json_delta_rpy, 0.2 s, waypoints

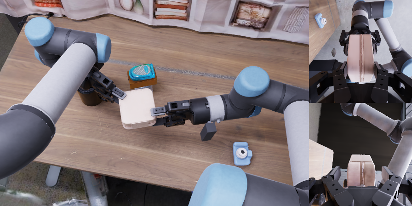R 424 40 276, -32 95 1, -7 -3 100, 80. L 466 142 280, -40 -91 -4, -7 -1 100, 47. Camera 93 -21 1045, 44 8 -90, 17 -99 0

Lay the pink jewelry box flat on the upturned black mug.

{"right": {"position": {"x": 17.6, "y": -55.0, "z": -1.5}, "rotation": {"roll": 0.0, "pitch": 0.4, "yaw": 0.0}, "grip": 0.99}, "left": {"position": {"x": 1.1, "y": 2.1, "z": -0.8}, "rotation": {"roll": 0.0, "pitch": 0.1, "yaw": 0.2}, "grip": 0.09}}
